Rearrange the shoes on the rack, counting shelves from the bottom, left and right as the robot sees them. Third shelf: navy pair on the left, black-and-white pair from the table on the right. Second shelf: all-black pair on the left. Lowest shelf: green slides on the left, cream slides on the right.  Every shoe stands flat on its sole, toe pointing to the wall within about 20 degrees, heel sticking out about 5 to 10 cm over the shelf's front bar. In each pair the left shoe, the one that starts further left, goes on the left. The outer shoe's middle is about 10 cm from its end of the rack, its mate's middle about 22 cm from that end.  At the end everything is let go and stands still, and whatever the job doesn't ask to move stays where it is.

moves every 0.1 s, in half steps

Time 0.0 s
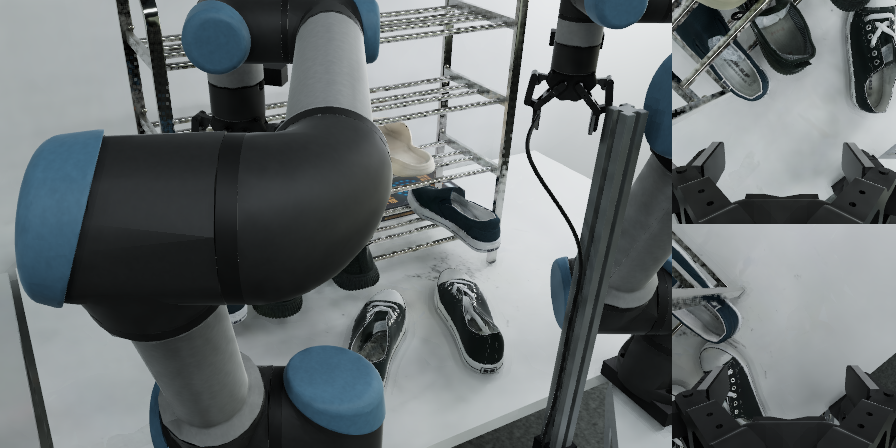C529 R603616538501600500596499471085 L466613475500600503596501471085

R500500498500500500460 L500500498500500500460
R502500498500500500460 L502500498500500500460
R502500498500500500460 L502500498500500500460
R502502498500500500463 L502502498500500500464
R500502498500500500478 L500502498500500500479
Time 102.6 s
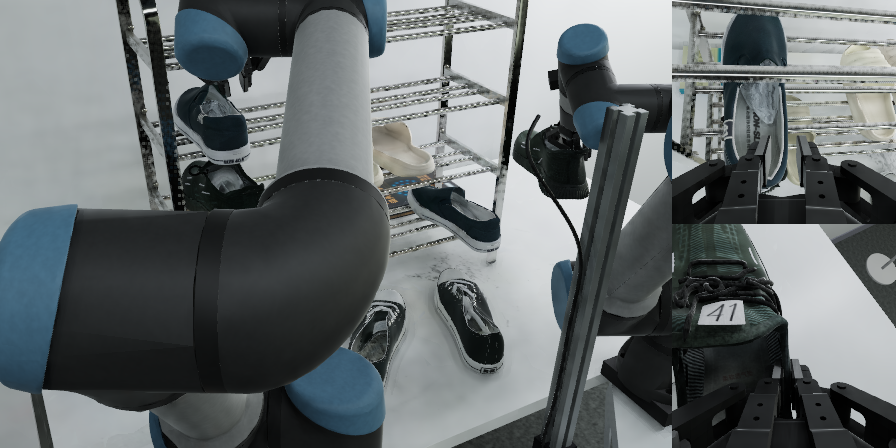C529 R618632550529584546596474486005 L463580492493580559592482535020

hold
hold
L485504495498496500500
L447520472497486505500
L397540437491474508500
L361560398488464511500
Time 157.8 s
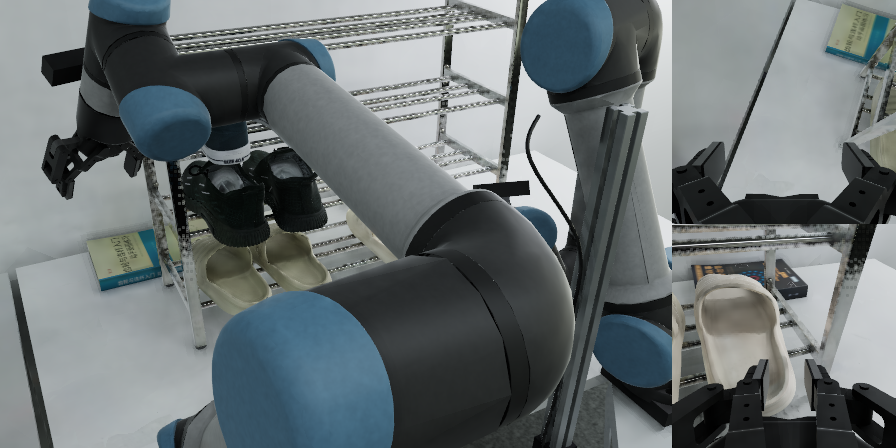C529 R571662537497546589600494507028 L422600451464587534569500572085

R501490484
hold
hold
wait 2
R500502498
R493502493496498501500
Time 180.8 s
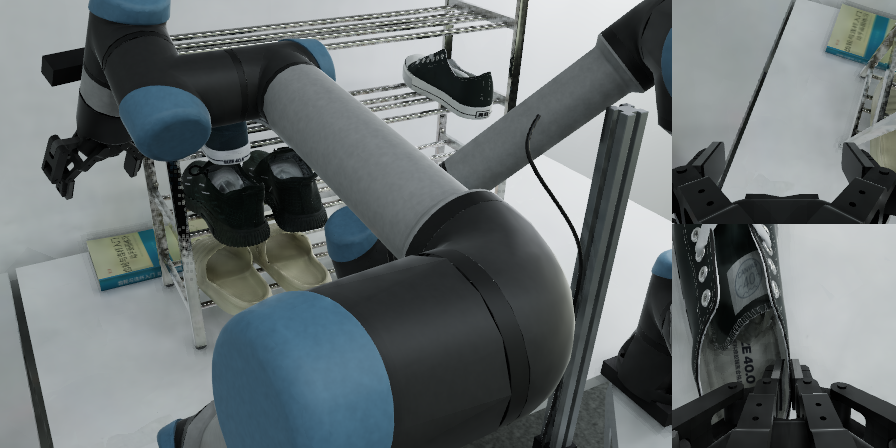C529 R521683464520595525592490463006 L422600451464587534569500572085

R498496500
hold
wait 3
R496486503498498500494
R494452509496492503494
R490402522495482507494
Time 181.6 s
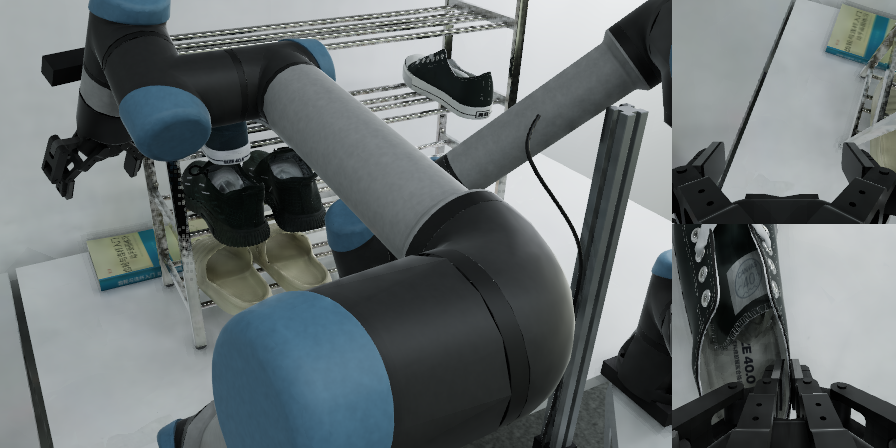C529 R520678465518595524594491466006 L422600451464587534569500572085

R494352532494472511494
R506314538493466516494
R524288538493460518494
R546276534498458519494
R565276528502456520494
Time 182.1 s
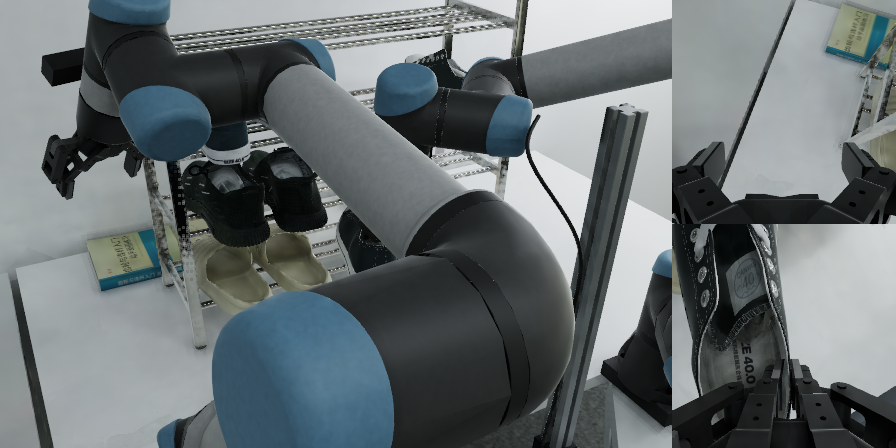C529 R525634473500597523600502494006 L422600451464587534569500572085

R583292518504458520494
R592316510508460517494
R590350500509464513494
R576388495508472511494
R550432494506482507494
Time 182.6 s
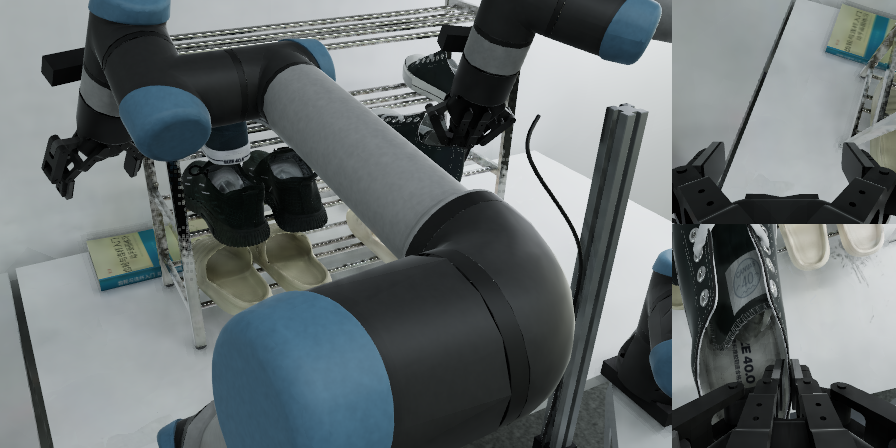C529 R543599474482595526597513522006 L422600451464587534569500572085

R522470498503494504494
R504492499
hold
hold
hold
R495498513500498498494
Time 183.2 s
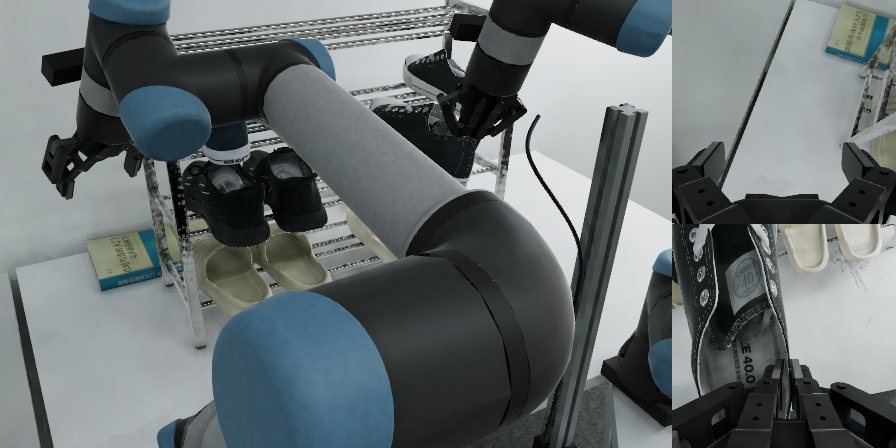C529 R545597474481594527596513523006 L422600451464587534569500572085

R483494548503496495494
R472488602506492491494
R466484652511490485494
R472484692512488481494
R486488711512488477494
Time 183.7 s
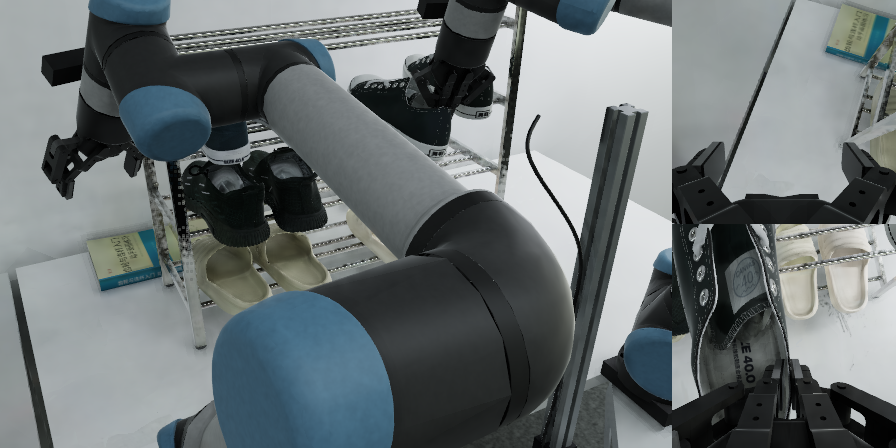C529 R540594503488594532595502530006 L422600451464587534569500572085

R505492717508488478494
R521496702506490478494
R528498666505492483494
R522500608502494487494
R510500549
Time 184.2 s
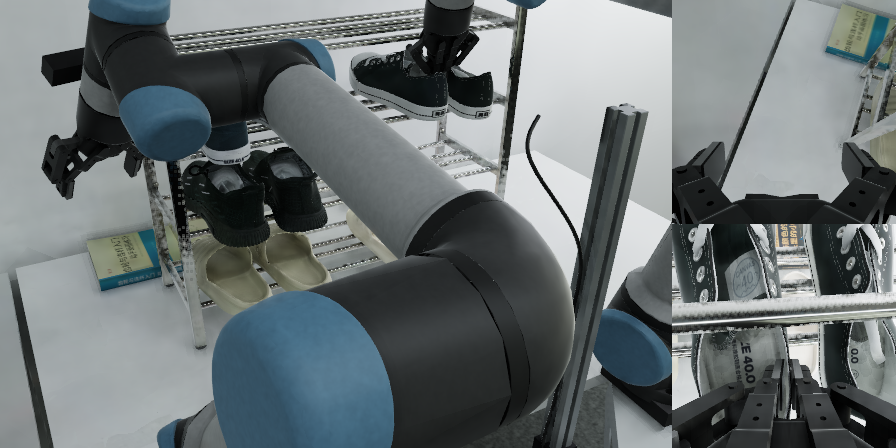C529 R544593539499594535592488537006 L422600451464587534569500572085

R501500514
hold
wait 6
R500512500502502502494
R500524500
R500528500502504502494
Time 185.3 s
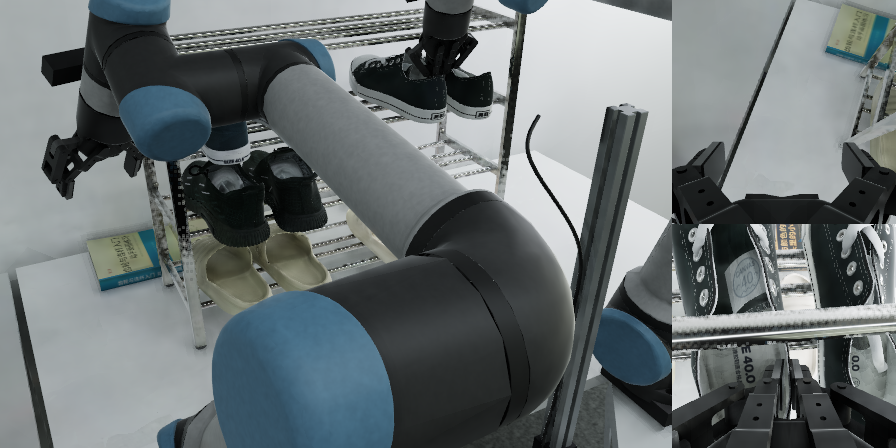C529 R544595540498594535593488536006 L422600451464587534569500572085

R500514500500502502528
R502504498500502502528
R502502498500500500528
R502504498500500500518
R502504498500500500505
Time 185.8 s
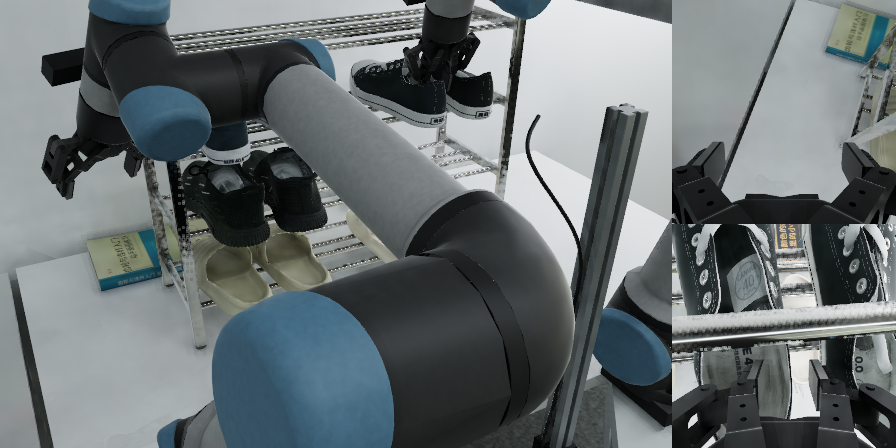C529 R544596540498593536593489535034 L422600451464587534569500572085

R502504498
hold
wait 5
R502464487
R501428477
R502400469
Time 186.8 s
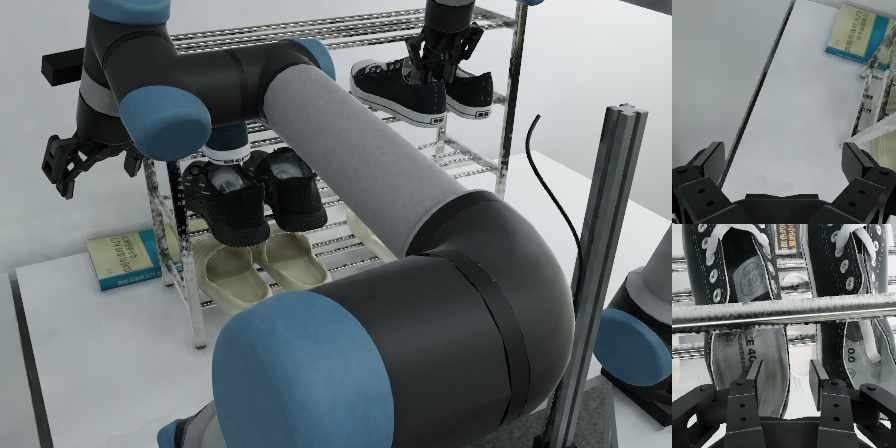C529 R544589538498594535593489535034 L422600451464587534569500572085

R502400469
R500434480
R500468490
hold
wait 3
R514474469
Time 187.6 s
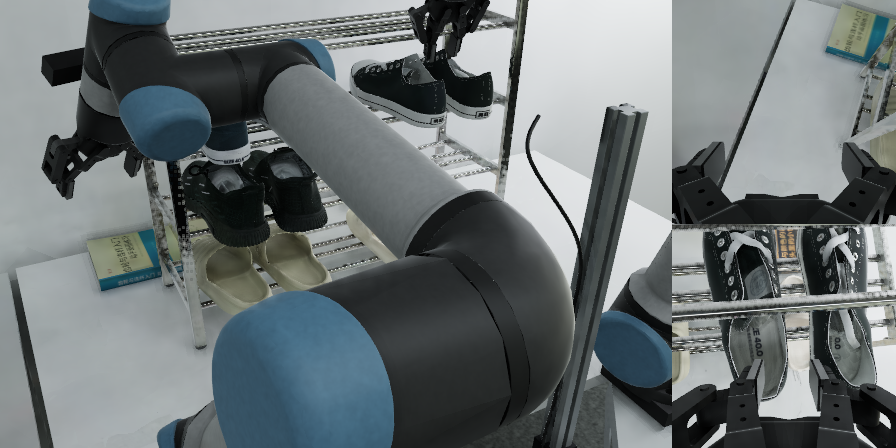C529 R545578534498593535593489535034 L422600451464587534569500572085

R530450437
R543430412500500500540
R545432411500500500540
R545430411500500500540
R545430411500500500537
